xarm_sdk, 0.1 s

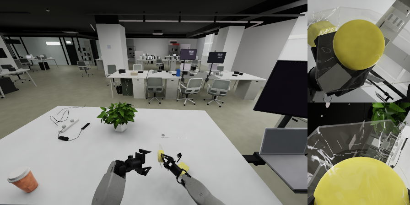R 661 -6 181, 61 73 31, 45 0 -89, 71. L 601 79 229, 53 -74 -42, 63 1 78, 89. Base. Camera 147 59 871, 89 0 -45, 0 -100 1
right.set_servo_cartesian([661.2, -6.5, 180.7, -70.7, -19.3, -46.2])
right.set_gripper_position(673)
left.set_servo_cartesian([600.6, 78.7, 229.1, 118.7, 27.9, 50.1])
left.set_gripper_position(844)
base.move(0.0, 0.0, 0.0)

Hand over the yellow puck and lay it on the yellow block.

right.set_servo_cartesian([661.2, -6.5, 180.7, -70.8, -19.4, -46.1])
right.set_gripper_position(284)
left.set_servo_cartesian([604.7, 72.9, 222.8, 119.0, 27.8, 50.3])
left.set_gripper_position(849)
